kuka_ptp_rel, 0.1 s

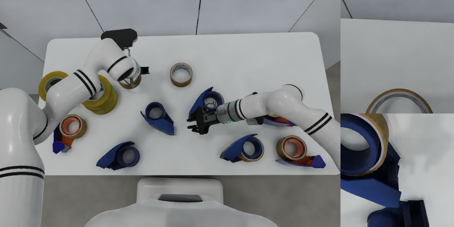R joints 38 93 -121 -78 -92 -62 294, 306 -22 117, -4 63 -77, -100 -7 -1, 13. L joints -67 -90 140 56 -62 -61 -56, 501 169 113, 35 4 -93, 11 -99 0, 6. Camera 159 17 849, 24 4 -97, 1 -100 -4

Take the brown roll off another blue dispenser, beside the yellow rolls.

R: PTP_REL {A1 1.52, A2 -1.12, A3 0.34, A4 1.79, A5 0.68, A6 -1.86, A7 -1.42}
R: GRIP(13.1)
L: PTP_REL {A1 0.88, A2 -0.77, A3 -0.14, A4 -3.42, A5 -1.27, A6 2.68, A7 5.87}
L: GRIP(0.0)
